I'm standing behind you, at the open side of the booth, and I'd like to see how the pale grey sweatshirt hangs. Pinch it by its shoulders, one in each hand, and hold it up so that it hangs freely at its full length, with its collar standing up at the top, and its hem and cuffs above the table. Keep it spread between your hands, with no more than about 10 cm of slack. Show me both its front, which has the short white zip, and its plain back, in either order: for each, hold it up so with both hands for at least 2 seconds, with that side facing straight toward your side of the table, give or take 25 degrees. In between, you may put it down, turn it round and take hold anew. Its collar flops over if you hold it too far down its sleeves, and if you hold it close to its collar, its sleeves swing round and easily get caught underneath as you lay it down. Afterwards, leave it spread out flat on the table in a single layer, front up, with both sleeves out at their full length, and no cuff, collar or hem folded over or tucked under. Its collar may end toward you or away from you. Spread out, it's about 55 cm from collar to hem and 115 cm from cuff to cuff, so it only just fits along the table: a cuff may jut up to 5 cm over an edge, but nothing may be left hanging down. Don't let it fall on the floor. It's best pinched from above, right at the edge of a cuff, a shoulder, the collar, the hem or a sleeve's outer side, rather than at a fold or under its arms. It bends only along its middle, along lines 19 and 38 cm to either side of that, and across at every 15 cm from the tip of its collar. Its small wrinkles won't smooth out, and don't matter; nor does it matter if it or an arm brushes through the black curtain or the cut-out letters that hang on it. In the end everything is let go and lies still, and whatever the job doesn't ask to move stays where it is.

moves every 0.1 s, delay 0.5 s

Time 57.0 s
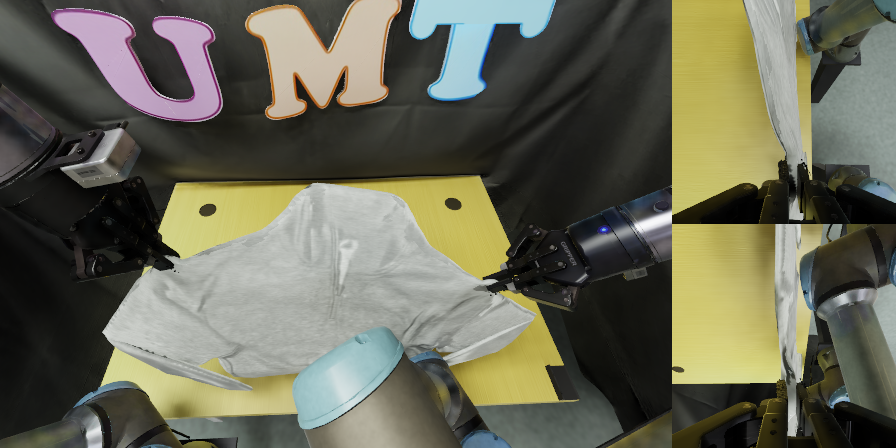C553 R555613306433574499502500400009 L445590302528596502504501400009

hold
hold
hold
hold
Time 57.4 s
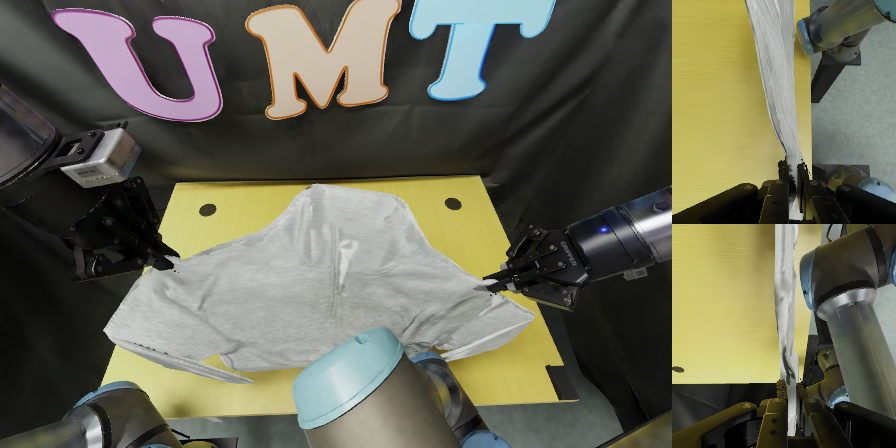C553 R555613306433574499502500400009 L445590302528596502504501400009

hold
hold
hold
hold
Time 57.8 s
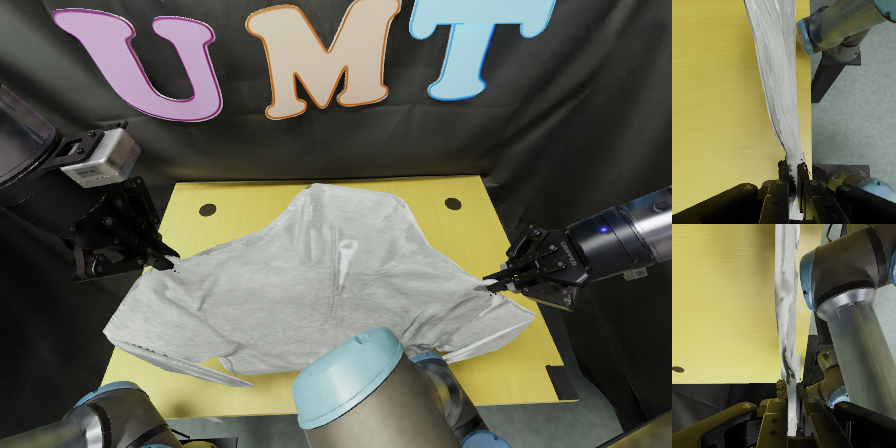C553 R555613306433574499502500400009 L445590302528596502504501400009

hold
hold
hold
R499505503501499500491 L499506503
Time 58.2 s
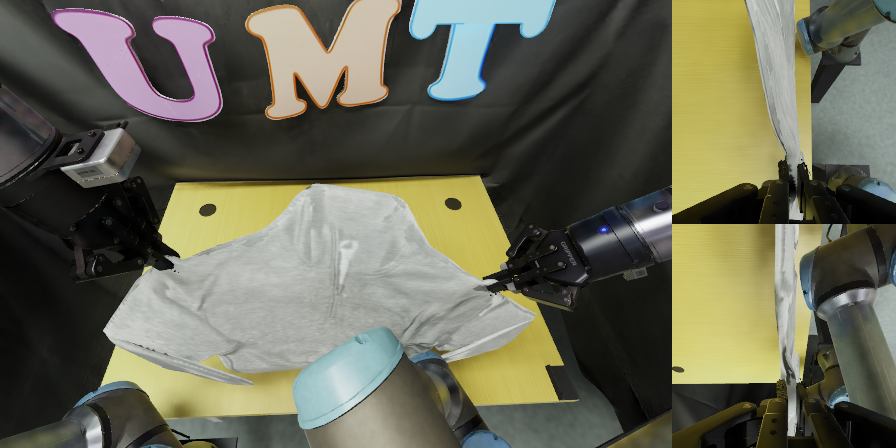C553 R555613306433574499502500400009 L445590302528596502504501400009

R499510506 L499511506
R499513508 L499516507
R499513508 L500515507
R499511510 L500513509
R499509513 L500510513
R500507515 L500508515
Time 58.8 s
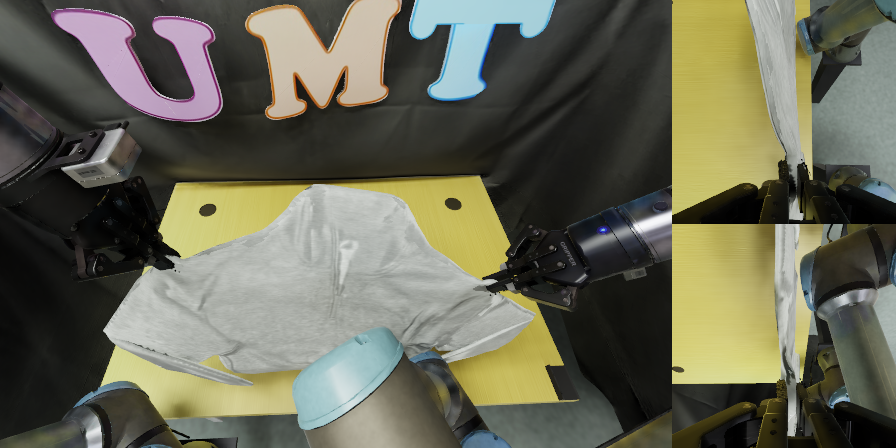C553 R555614306432574499502501400009 L445591302528596503504501400009

R500507515 L500508515
R500508515 L500509515
R500508515 L500509515
R500508516 L500509515
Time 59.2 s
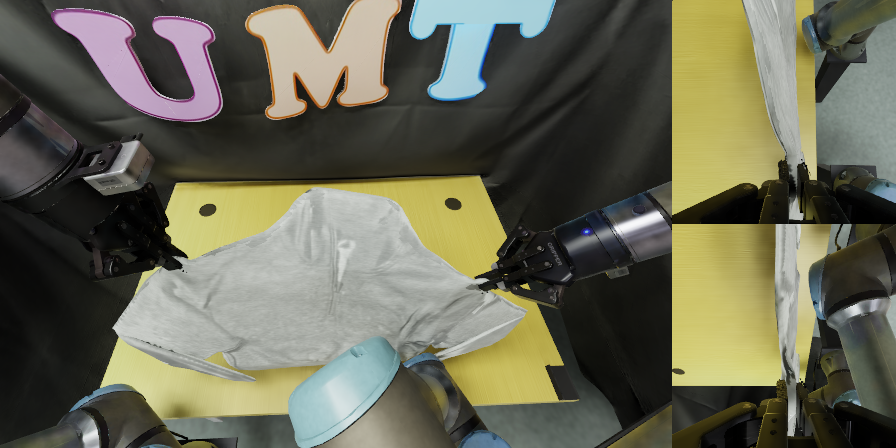C553 R555618309433574499503501400009 L445595305528596503504502400009

R500506513 L500507512
R499505513 L500507513
R499505513 L500506514
R499505516 L500507516
